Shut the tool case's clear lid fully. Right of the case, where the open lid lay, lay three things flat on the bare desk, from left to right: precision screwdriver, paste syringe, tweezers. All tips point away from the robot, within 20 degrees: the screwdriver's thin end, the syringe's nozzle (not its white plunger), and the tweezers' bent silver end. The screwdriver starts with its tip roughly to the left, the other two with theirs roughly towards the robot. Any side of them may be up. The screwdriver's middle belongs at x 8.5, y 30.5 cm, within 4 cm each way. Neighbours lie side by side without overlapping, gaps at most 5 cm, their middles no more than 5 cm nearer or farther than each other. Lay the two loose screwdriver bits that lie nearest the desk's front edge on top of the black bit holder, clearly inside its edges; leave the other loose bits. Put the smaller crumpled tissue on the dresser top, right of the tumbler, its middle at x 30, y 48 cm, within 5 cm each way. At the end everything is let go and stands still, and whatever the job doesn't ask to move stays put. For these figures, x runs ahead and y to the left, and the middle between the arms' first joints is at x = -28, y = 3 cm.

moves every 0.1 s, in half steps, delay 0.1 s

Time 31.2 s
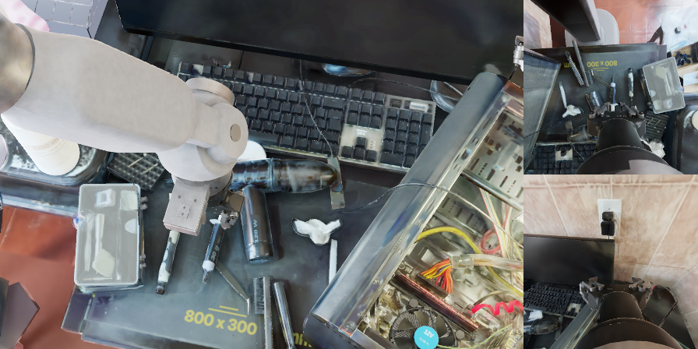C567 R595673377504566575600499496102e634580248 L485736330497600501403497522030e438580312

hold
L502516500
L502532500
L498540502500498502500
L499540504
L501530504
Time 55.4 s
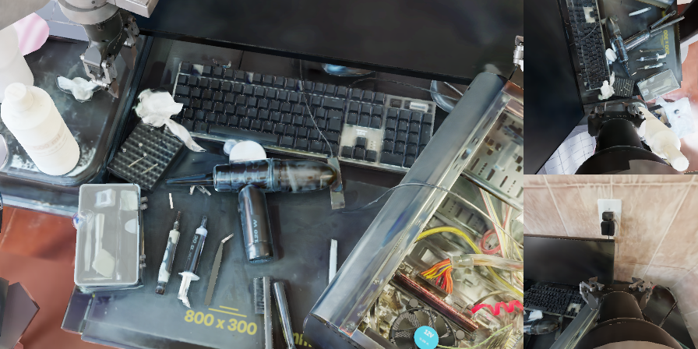C567 R595673377504566575600499496102e634580248 L452712378499600497466497406050e418588307

hold
hold
hold
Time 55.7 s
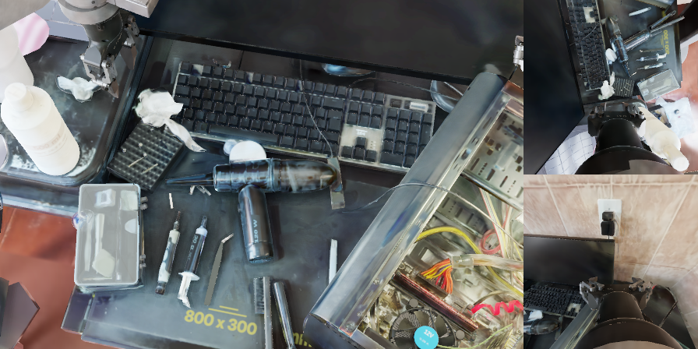C567 R595673377504566575600499496102e634580248 L452712378499600497466497406050e418588307

done
